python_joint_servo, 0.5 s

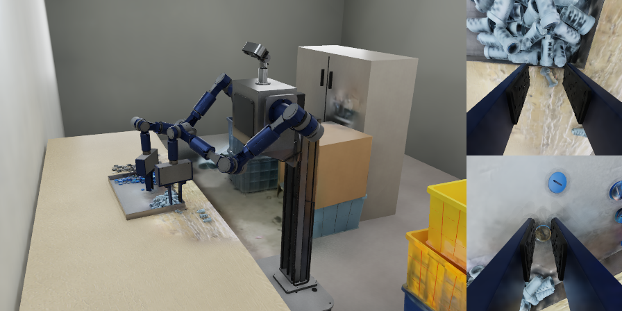R joints -48 93 74 -67 10 109 52, 548 -195 29, -1 0 -100, -58 -82 1, 16. L joints -130 -114 147 -66 -22 106 18, 481 32 55, 0 -1 -100, -99 -14 0, 36. Torso joints 670. Base. Head 0 54. Camera 859 1643 857, -35 -87 -34, -93 37 0
right.servo_j([-0.829, 1.618, 1.288, -1.169, 0.172, 1.907, 0.913])
right.gripper.move(0.016)
left.servo_j([-2.269, -1.995, 2.559, -1.157, -0.390, 1.851, 0.315])
left.gripper.move(0.036)
torso.move(0.670)
base.move(0.000, 0.000, 0.000)
head.move(0.000, 0.941)

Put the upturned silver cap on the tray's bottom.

right.gripper.move(0.012)
left.servo_j([-2.271, -1.939, 2.605, -1.236, -0.446, 1.872, 0.867])
left.gripper.move(0.040)
head.move(0.000, 0.939)
